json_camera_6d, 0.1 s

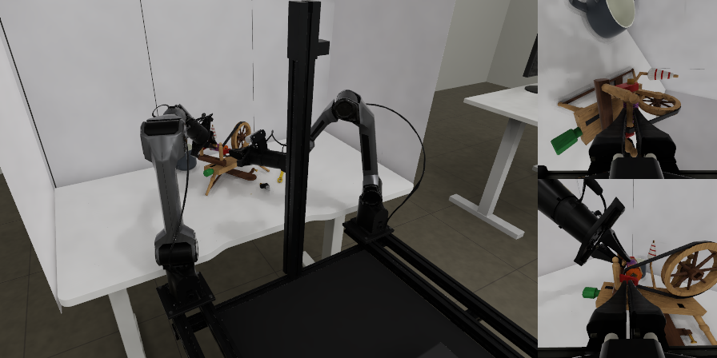R -122 -91 1259, -88 -17 45, 48 -42 77, 0. L -198 -120 1279, 34 29 89, 33 -93 18, 11. Camera 705, 0 -87 -50
{"right": {"position": [-0.122, -0.091, 1.259], "rotation": [-0.061, -0.892, -0.449, 0.476, -0.421, 0.772], "gripper": 0.000}, "left": {"position": [-0.198, -0.120, 1.279], "rotation": [-0.881, -0.236, 0.410, 0.331, -0.927, 0.179], "gripper": 0.011}}

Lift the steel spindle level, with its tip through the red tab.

{"right": {"position": [-0.131, -0.092, 1.263], "rotation": [-0.070, -0.893, -0.444, 0.475, -0.421, 0.773], "gripper": 0.000}, "left": {"position": [-0.198, -0.120, 1.279], "rotation": [-0.881, -0.236, 0.410, 0.331, -0.927, 0.178], "gripper": 0.004}}
